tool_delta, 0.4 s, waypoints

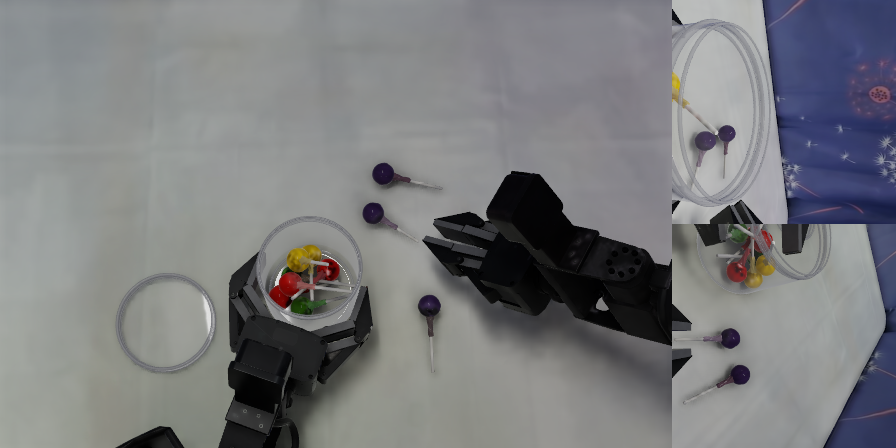R 109 801 226, -66 64 39, 51 0 86, 14. L -20 811 201, 32 18 93, 94 0 -33, 99. Camera 862, 0 96 29, 100 0 0

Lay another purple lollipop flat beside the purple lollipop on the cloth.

R506500531500500500501 L500500500500500500481
